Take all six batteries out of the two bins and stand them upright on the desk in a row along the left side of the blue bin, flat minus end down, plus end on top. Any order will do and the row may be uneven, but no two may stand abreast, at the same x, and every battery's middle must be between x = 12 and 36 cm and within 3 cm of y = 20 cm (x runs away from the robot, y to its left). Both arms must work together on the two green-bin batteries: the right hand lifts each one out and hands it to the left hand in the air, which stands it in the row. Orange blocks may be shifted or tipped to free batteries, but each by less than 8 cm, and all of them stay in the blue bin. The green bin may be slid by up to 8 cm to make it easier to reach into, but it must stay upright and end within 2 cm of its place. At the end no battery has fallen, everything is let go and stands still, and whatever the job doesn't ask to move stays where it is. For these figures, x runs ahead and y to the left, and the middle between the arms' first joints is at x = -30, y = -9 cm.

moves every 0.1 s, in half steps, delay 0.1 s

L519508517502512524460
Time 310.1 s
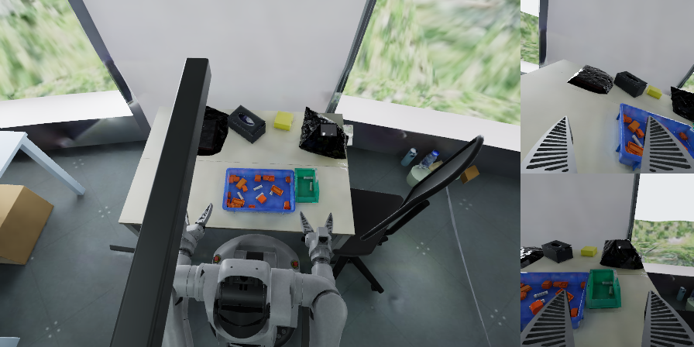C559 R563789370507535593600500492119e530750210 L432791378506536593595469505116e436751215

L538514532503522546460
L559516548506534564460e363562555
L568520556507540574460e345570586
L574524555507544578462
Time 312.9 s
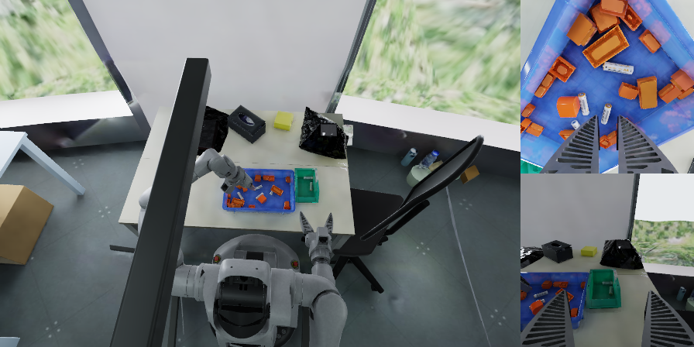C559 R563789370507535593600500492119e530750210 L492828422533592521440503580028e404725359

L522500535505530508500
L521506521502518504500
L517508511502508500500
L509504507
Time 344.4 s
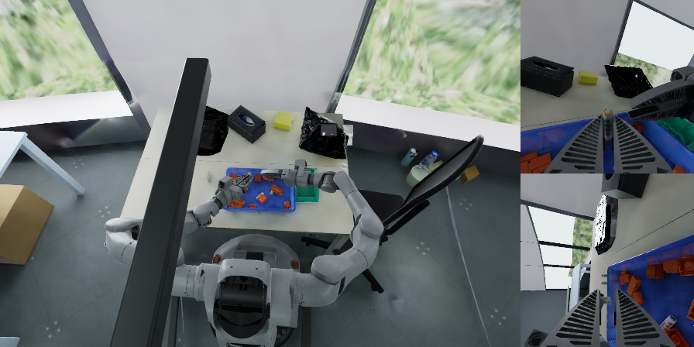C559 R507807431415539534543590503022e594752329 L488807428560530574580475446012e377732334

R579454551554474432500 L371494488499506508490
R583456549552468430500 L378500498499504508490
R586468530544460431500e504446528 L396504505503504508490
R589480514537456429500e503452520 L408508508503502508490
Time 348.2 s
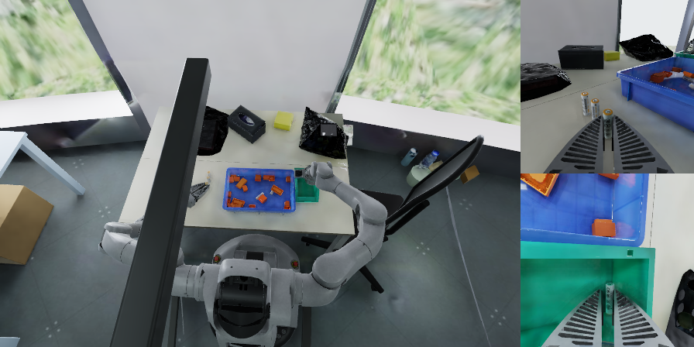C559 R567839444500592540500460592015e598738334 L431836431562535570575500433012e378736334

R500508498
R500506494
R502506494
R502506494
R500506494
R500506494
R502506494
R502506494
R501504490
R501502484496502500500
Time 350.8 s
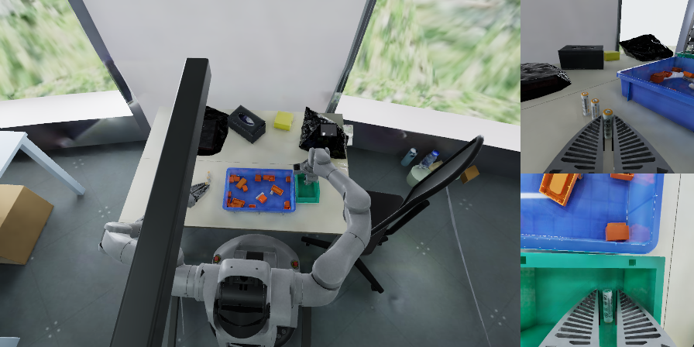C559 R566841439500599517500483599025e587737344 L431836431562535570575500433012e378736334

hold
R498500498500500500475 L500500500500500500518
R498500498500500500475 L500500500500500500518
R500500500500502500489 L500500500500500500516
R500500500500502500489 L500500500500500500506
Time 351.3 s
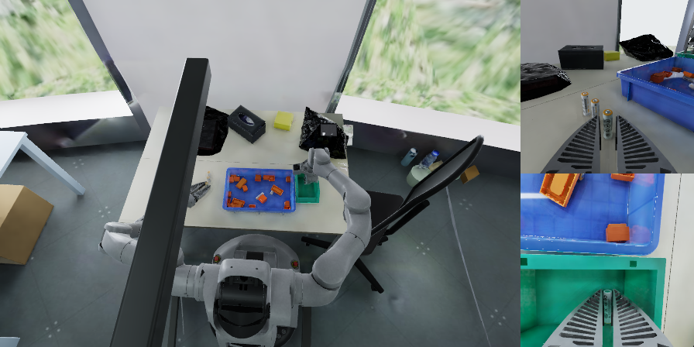C559 R565841439500599517500483599012e587737344 L431836431562535570575500433025e378736334

R500498500500500500489
hold
hold
R500476496 L491488491
R499454492 L481476479
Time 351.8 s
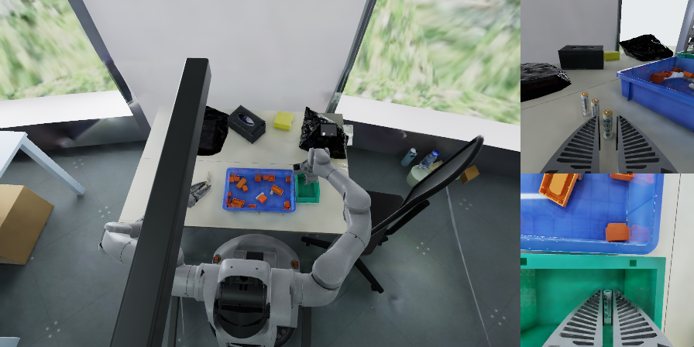C559 R565840439500599517500483599012e587736344 L431836431562535570575500433026e378735334

R501426490 L478458477
R503410488 L481446481
R505416490 L486450493
R505432492 L490464501
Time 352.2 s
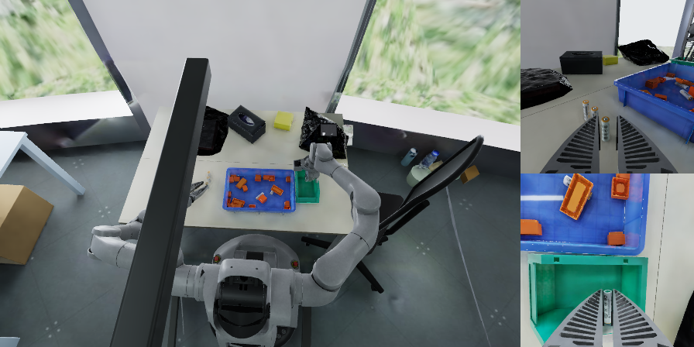C559 R565826436500599517500483599012e592730342 L428827427563534570574500433026e372729328

R504462496 L496484500
R502486502 L496498500
R502496500 L498504498
L498504498
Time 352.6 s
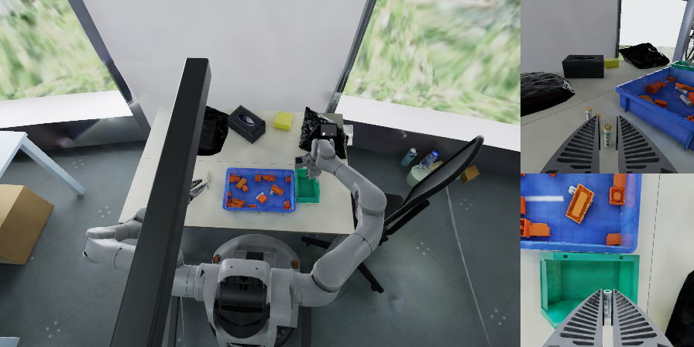C559 R565820435500599517500483599012e594726341 L427824427562534570575500433027e370725326

L498504498
L498504498
L500504498
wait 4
R475476488510472501490 L522482493497506488500
R448450475520446503490 L541464485497512478500
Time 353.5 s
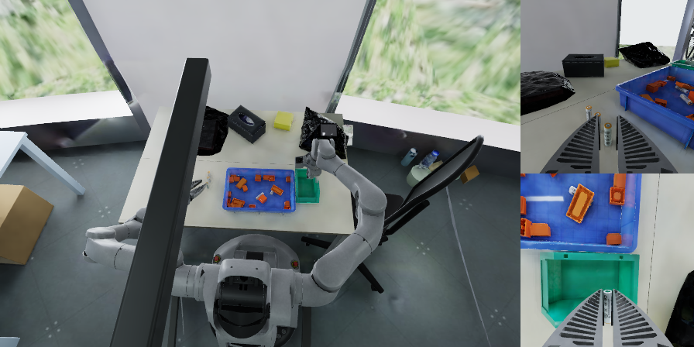C559 R564819435499598518497482598012e596725340 L428824427563534569574499433027e370725326

R422444465530428500490 L557454484496516474500
R403450456538418498490 L565454480496516472500
R390464449538420496490 L575456477492518474500
R391474451538424492490 L581460475490522477500
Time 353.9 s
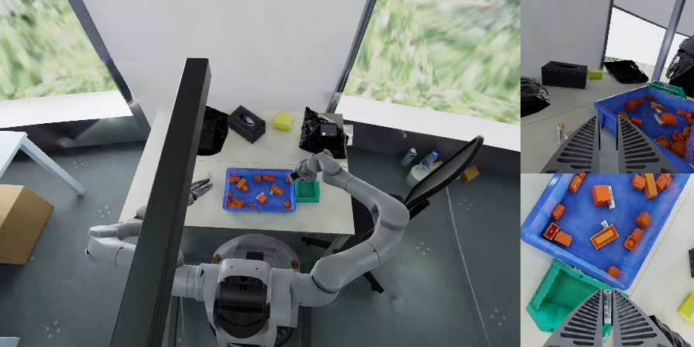C559 R547809428487592536449462577012e608723327 L440815423576524561565483426027e372726328

R383484452543424487490 L591458476485526479500
R374490448549424485490 L596460474481528481500
R368500444551426481490 L595462480481528485500
R368506446551428477490e497546486 L591470484479528489500
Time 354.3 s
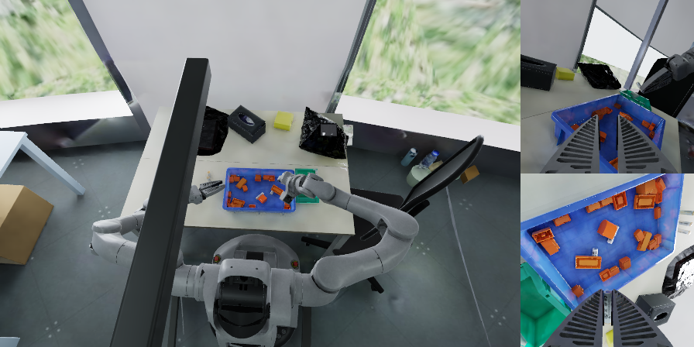C559 R523805420472579555415453523012e612725318 L458808417588519543547465419027e374725332

R371514452550436473490e486556503 L576478493482524495500
R375530454550442473490 L562482496484520497500
R380538468550448473490 L542486501488512499500
R385540483550452473490 L528490504494508498500
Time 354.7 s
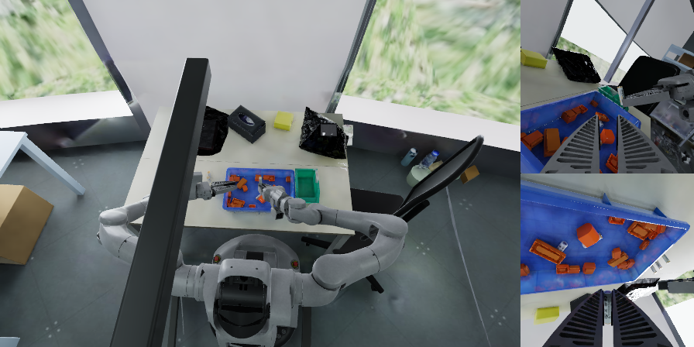C559 R499806414459560568409476467012e610734319 L472805414594520526532453418027e378723339

R420538495535466478490 L514492505
R450534499521480485490 L506496504
R478518503512490493490e486524505 L500496502
R494514496e496516494 L500496502
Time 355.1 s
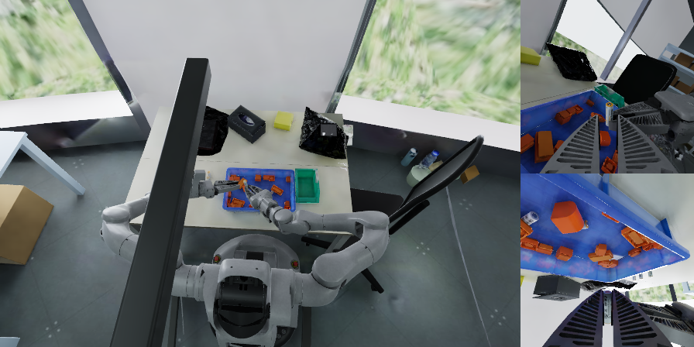C559 R484811413451549572417499445012e603741325 L475805414595520523530451418027e380723341

R500506498 L500496502
L500496502
hold
hold
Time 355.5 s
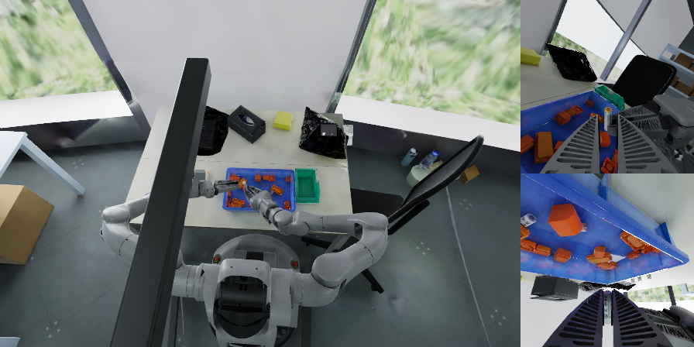C559 R484812413451549572417499444012e603743324 L475804414595520523530451418027e380723341

hold
hold
L514502503
L528506506
L539508510
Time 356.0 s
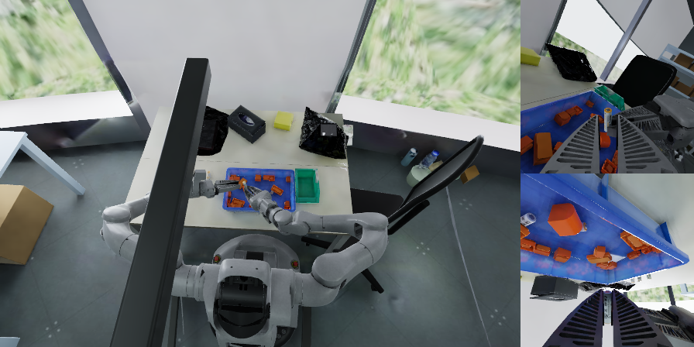C559 R484812413451549572417499444012e603743324 L476805415595520523530451418027e380723342

L541506509
L530504506
L520504505
L512502503500500500473
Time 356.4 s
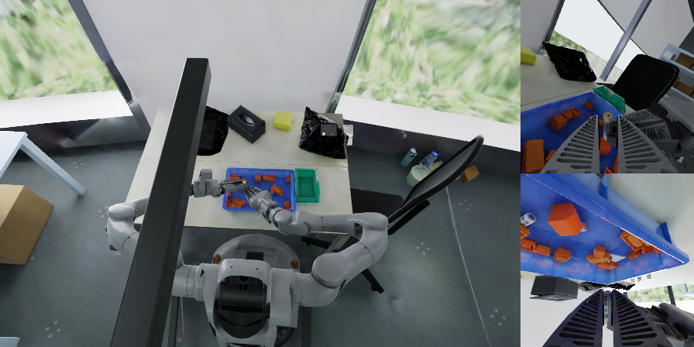C559 R484812413451549572417499444012e603743324 L483806416595520523530451418027e383725344

L504500502500500500473
L500498500500500500488
L502498500500500500488
L502500500500500500488
L502500500
L500498500
L500498500
L502500500
R500502500500500500519
R500502500500500500519
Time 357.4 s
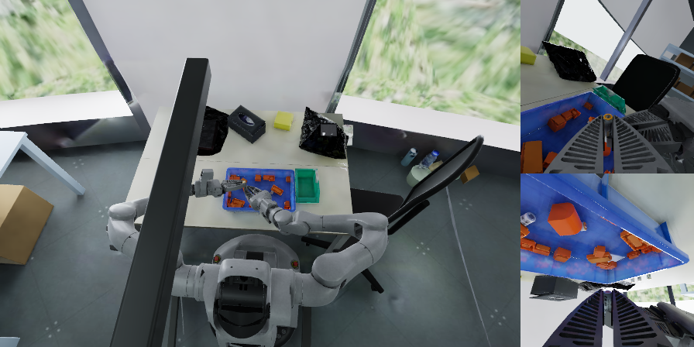C559 R484812413451549572417499444013e603743324 L483806416595520523530451418012e383725345

R500500500500500500517
hold
hold
hold
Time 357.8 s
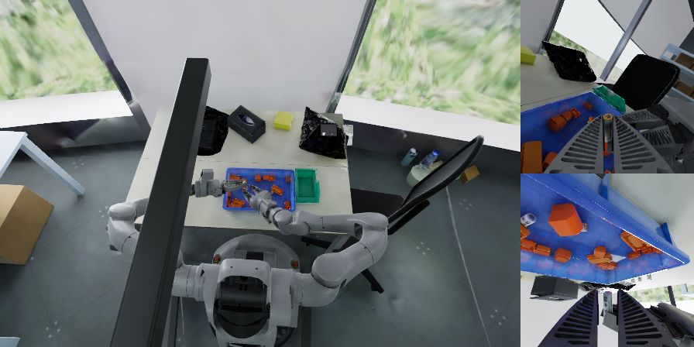C559 R484812413451549572417499444029e603742324 L484806416595520523530451418012e383725344

hold
R507490488498500500500
R516482475496502498500
R528480474486504495496 L464498504505488508490
R531480478475506492500 L426494507507478516490
R528472498467508486500 L389488513511470521490
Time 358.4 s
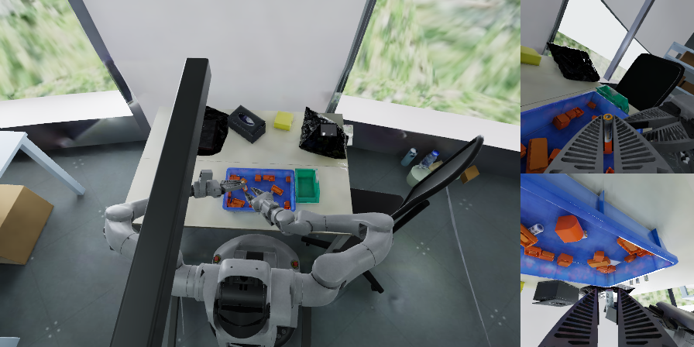C559 R487810408453556568416496446027e605738324 L480806416593523528536454419012e380723340

R524474506459510483500 L371486522514466525490
R527474512455512479500 L379492522514470523490
R533480510452514477500 L393498521511476519490
R539486508450518473500e421442583 L405514514511480517490
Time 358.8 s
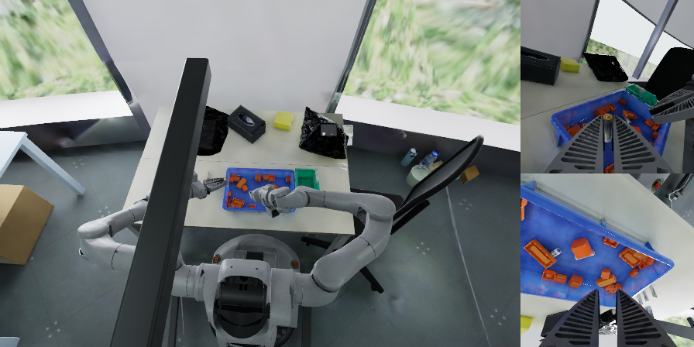C559 R494808407467581548411490456026e599725337 L457805420581534548558469425012e369715324

R542494501446520469500e403450582 L408524510513482515490
R542508495450524471500 L412510534525486516490
R542514499458526471500 L418520537529488516490
R547534509468540472500 L436576506521490515490
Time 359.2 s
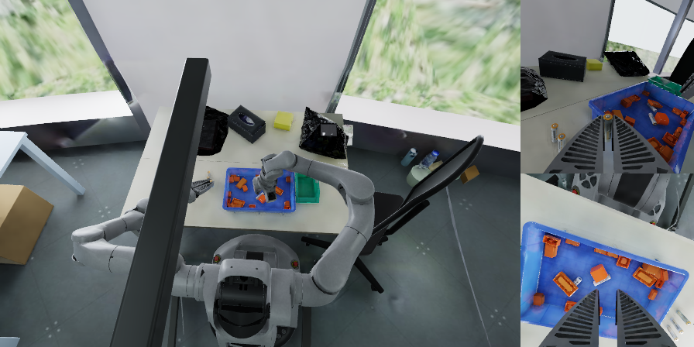C559 R503809405491598516403495476026e582716351 L439811422570537561569484430012e368715322

R548546523478552471500e416492532 L451610489517490515490
R540556529497558480500e451492517 L477600485511494511490
R525546546515556487500 L495582482507498508490
R514548533522552497500 L499550490
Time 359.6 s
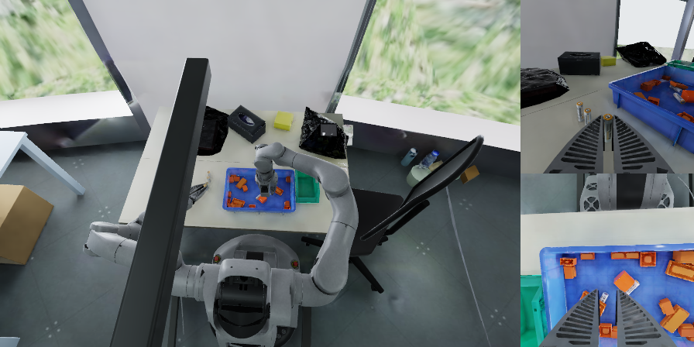C559 R513819411511599506401510513026e569715357 L430827423563534570575499433012e373725331

R512552523526548502500 L501534490
R511550517526536506500e524492492 L498516498e513512515
R511550513520528507500e516492495 L498508500e511506513
R505526514512516505500 L500498504
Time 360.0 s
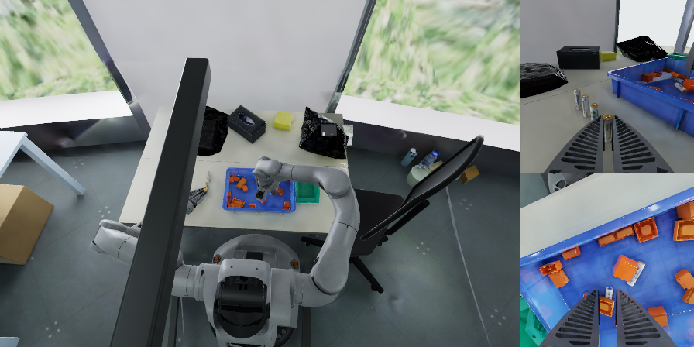C559 R515829416513597519410503543026e572716356 L430834422562535570575500434012e377731334

R502520506506506502500 L496498504
R504516500 L494500502
R502510496 L496500500
R502504498
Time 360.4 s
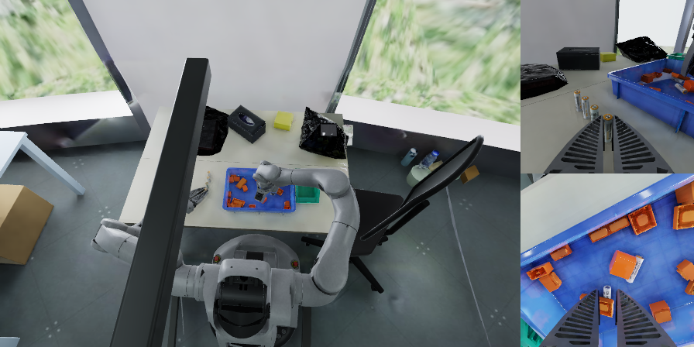C559 R515832418512596523412500547026e573717355 L430833422562535570575500434012e377731335

R504504498
R504504498
R504504498
hold
hold
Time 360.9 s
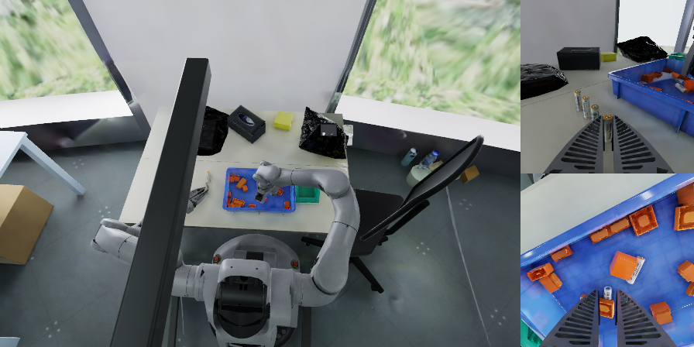C559 R515832417512596523412500547026e572717355 L430833422562535570575500434012e377731335

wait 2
R502516504
R503530510
R505532512
R507530514
R511516521
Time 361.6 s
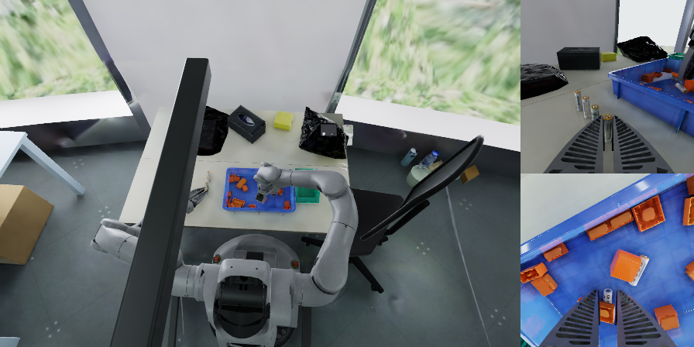C559 R516837419512596523412500547026e572720355 L430833422562535570575500434012e377731335

R514506527
R516500535
R516500535
R507498522
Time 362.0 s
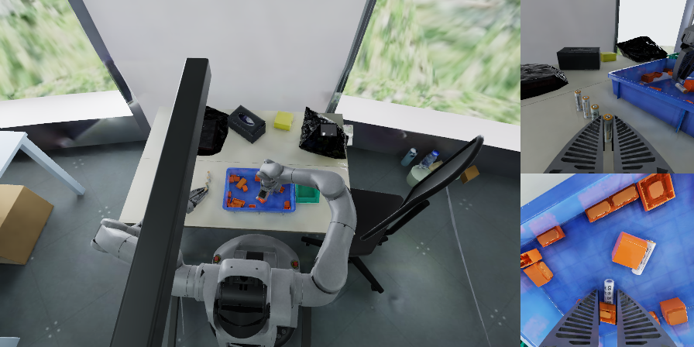C559 R520839425513596523412500548026e571721355 L430833422562535570575500434012e377731335

R494498498
R487498483e498486502
R487496481e498484502
R487494485
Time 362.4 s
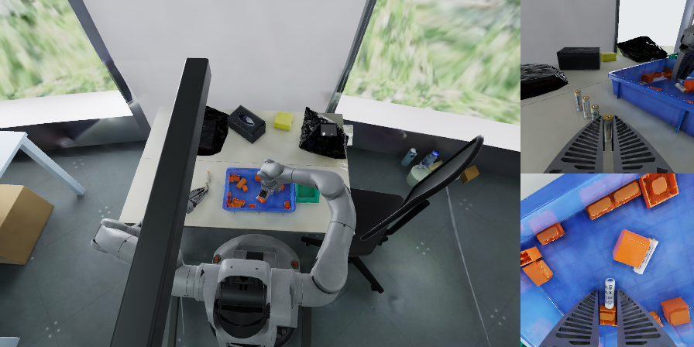C559 R520839424513596523412500547026e570721356 L430833422562535570575500434012e377731335

R487496487
R491498487
R495498488
R497498492
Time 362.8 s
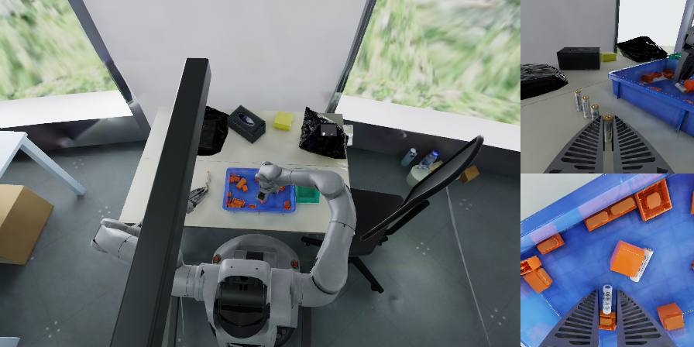C559 R517839422512596524412500547026e570720356 L430833422562535570575500434012e377731335

R500502496
R502506498
R502508498
R500506500
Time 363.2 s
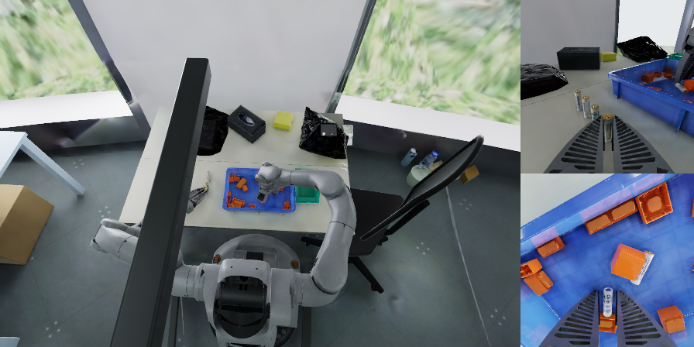C559 R517840421512596523412500547026e570720356 L430833422562535570575500434012e377731335

hold
hold
hold
R500500500498500500475 L500500500500500500518
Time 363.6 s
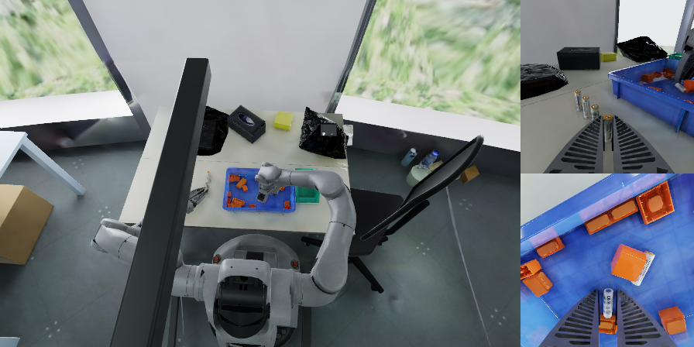C559 R517840421512596523412500547026e570720356 L430833422562535570575500434012e377731335

R500500500498500500475 L500500500500500500518
R498500498498500500489 L500500500500500500516
R498500496500500500489 L500500500500500500506
R498500496500500500489
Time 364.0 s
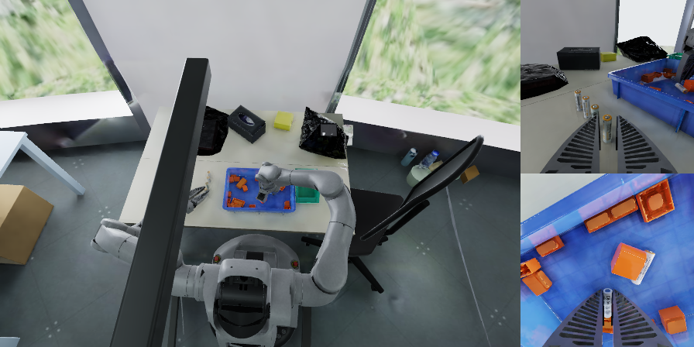C559 R518840422512596523412500547012e570721356 L430833422562535570575500434026e377731335

hold
hold
R498474494 L487480487
R495450488 L474460472
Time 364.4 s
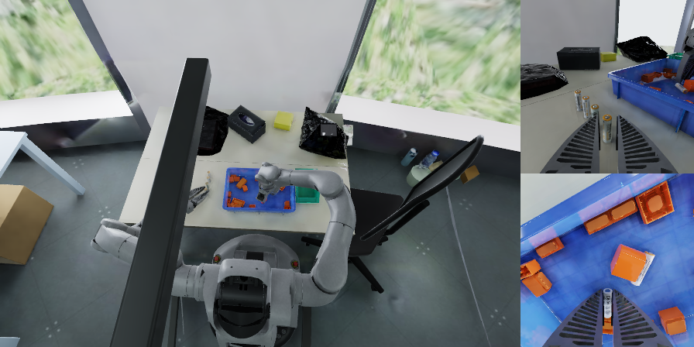C559 R517840421512597523412500547012e570720356 L430833421562535570575500433026e376730334

R491436493 L475452482
R492438495 L484452495
R494462500 L492470503
R498484506 L494490504
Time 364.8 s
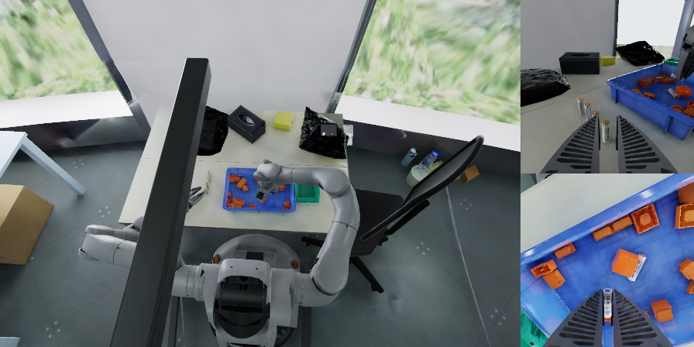C559 R516830418512597522412501547012e572714356 L426825418562535570575500434026e371723327

R498494504
R498494504 L500504498
R498494504
R498494504 L500504498
R498496502
hold
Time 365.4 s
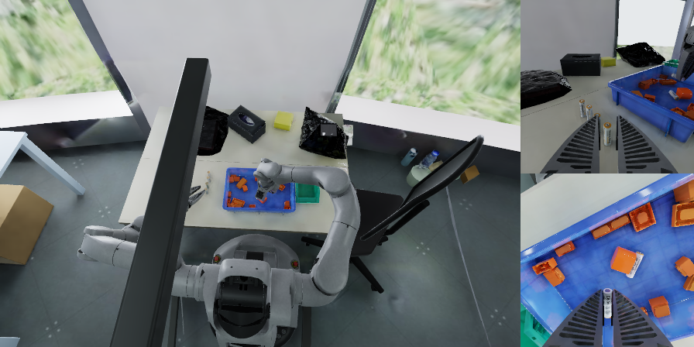C559 R516829418512597523412500547012e573713355 L426824418562534570575500434026e370723327

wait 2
R480472505503476516490 L522478497497504480500
R463444510506454530490 L544456491494506462500
R445430510518440535490 L573444483487512453500
R426430501529432538490 L591442478480516445500
